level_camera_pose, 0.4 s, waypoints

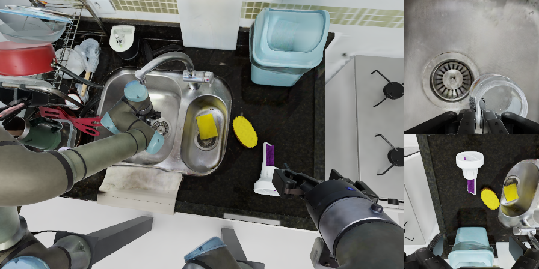R 179 460 38, 7 88 46, -99 0 16, 88. L -318 1001 331, -14 99 -1, -99 -14 4, 6. Camera 887, -6 97 24, 100 6 0
R545615259507588546401500516088 L421750333486599499401486504006

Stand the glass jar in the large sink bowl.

L420754333486599499401486504000
